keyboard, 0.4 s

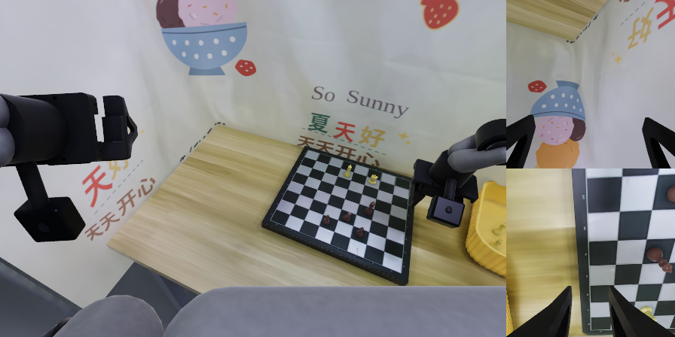R 362 435 317, 1 100 1, -88 0 47, 31. L -202 199 261, 0 62 78, -100 4 -4, 89. Base. Camera 542, 0 71 70, 100 0 0

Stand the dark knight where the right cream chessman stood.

R> a46 r4 w13 i1 q3
